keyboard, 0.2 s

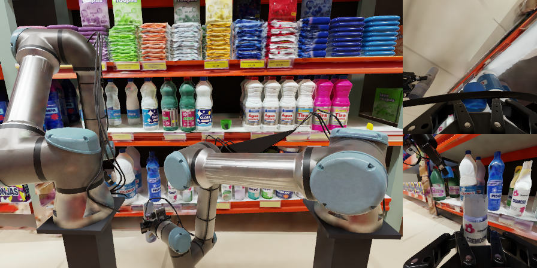R -247 644 933, -54 27 80, 83 0 56, 48. L -456 499 1042, 39 86 34, -62 -3 78, 54. Camera 866, 0 25 97, 100 2 0

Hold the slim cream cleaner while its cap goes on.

R> x41 L> d50 f7 s15 e11 j1 x40
